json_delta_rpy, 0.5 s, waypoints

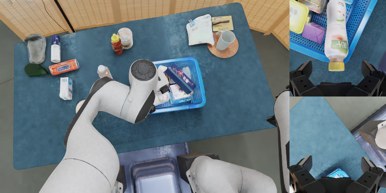R 213 -441 369, 1 0 -100, -76 65 -1, 85. L 353 -4 219, -1 0 -100, -94 -35 0, 84. Camera 152 25 1044, 25 -4 -97, -16 -99 0

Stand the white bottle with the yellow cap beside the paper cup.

{"right": {"position": {"x": 0.0, "y": 0.0, "z": -0.1}, "rotation": {"roll": 0.0, "pitch": 0.0, "yaw": -0.1}}, "left": {"position": {"x": 1.2, "y": 1.5, "z": -98.1}, "rotation": {"roll": -1.0, "pitch": -0.7, "yaw": 0.1}, "grip": 1.00}}
